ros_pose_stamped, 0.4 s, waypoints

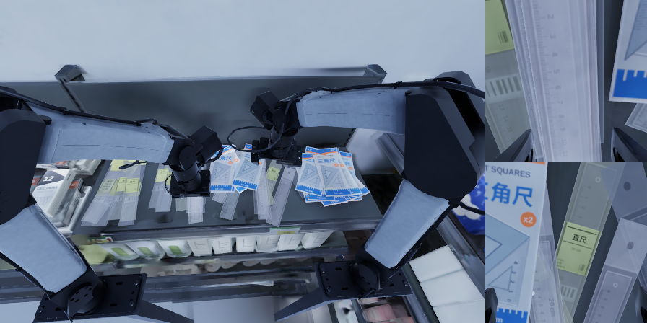R 316 -135 79, 24 -2 -97, -15 -99 -2, 94. L 243 102 33, 15 -1 -99, -1 -100 0, 54. Camera -89 -1 573, 64 -6 -77, -6 -100 3
right_pose: {position: {x: 0.3162, y: -0.1353, z: 0.0791}, orientation: {x: -0.990, y: 0.076, z: -0.122, w: 0.001}}
right_gripper: {position: 0.0944}
left_pose: {position: {x: 0.2433, y: 0.1021, z: 0.0326}, orientation: {x: 0.997, y: -0.005, z: 0.075, w: 0.002}}
left_gripper: {position: 0.0545}

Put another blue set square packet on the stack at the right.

right_pose: {position: {x: 0.3396, y: -0.0786, z: 0.0710}, orientation: {x: -0.983, y: 0.152, z: -0.106, w: -0.013}}
left_pose: {position: {x: 0.2205, y: 0.1324, z: 0.0812}, orientation: {x: 0.996, y: -0.033, z: 0.082, w: -0.002}}
left_gripper: {position: 0.0548}
